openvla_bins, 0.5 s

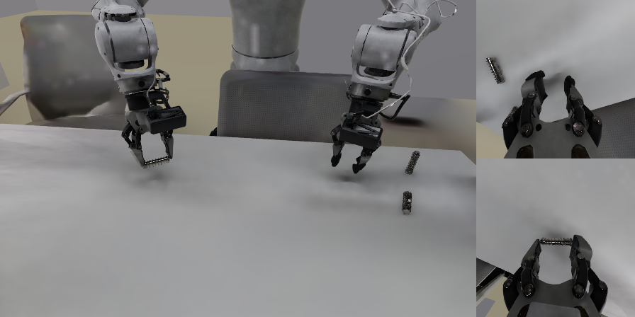R -180 2 646, 16 95 28, -85 27 -45, 59. L 240 14 655, -16 93 33, -87 -30 39, 35. Camera 417, 2 -83 -55

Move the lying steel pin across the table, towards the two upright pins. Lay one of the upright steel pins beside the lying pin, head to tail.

173 124 133 129 115 120 104 148 134 116 127 127 129 76
